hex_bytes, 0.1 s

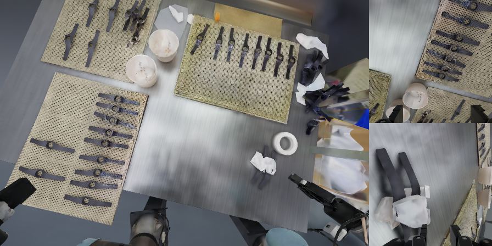R 480 467 -179, -57 55 61, -43 -83 36, 33. L -229 156 -64, -4 88 48, -99 1 -10, 88. Camera 583, 5 99 10, 100 -5 0

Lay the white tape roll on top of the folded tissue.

7A081082798981A7CA977800800800800800800000
